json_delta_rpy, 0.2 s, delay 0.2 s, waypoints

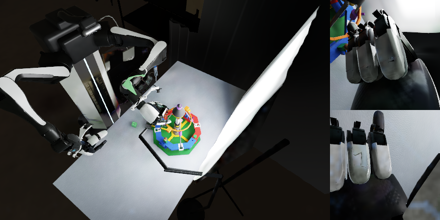R 277 -218 125, 50 82 -29, 20 22 96, 91, tips 35 125 70, 36 8 77, 23 74 8, 39 72 -5, 53 72 -17. L 461 76 232, 12 46 -88, 93 -35 -6, 89, tips 24 -129 74, 26 -14 79, 20 -74 9, 32 -73 -5, 47 -73 -20. Camera 792 -290 1024, -36 40 -84, 74 67 0

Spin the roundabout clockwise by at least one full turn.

{"right": {"position": {"x": -0.2, "y": 0.7, "z": -0.3}, "rotation": {"roll": 0.3, "pitch": -0.1, "yaw": -0.3}, "grip": 1.00, "thumb": {"thumb_x": 0.3, "thumb_y": -1.6, "thumb_z": 0.2}, "index": {"index_x": 0.2, "index_y": 0.8, "index_z": 0.0}}, "left": {"position": {"x": -24.0, "y": 28.5, "z": -2.4}, "rotation": {"roll": -0.1, "pitch": 0.0, "yaw": 0.5}, "grip": 1.00, "thumb": {"thumb_x": 0.4, "thumb_y": 1.3, "thumb_z": 0.1}, "index": {"index_x": 0.4, "index_y": -1.4, "index_z": 0.0}, "ring": {"ring_x": -0.1, "ring_y": 0.0, "ring_z": -0.1}}}
